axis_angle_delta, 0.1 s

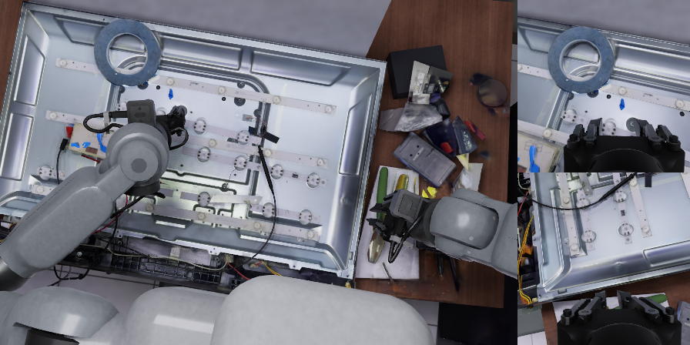R 273 -172 124, 8 30 -95, 98 -17 3, 19. L 404 251 135, 50 11 -86, 24 -97 1, 47. Camera 108 13 1361, 17 3 -99, 17 -99 0

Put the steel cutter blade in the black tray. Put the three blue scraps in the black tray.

right position: -0.4 3.6 0.0; rotation: 0.31 0.02 0.95 3.6; gripper: 1.9
left position: 1.0 -0.9 0.0; rotation: 0.30 0.92 0.24 1.4; gripper: 4.7
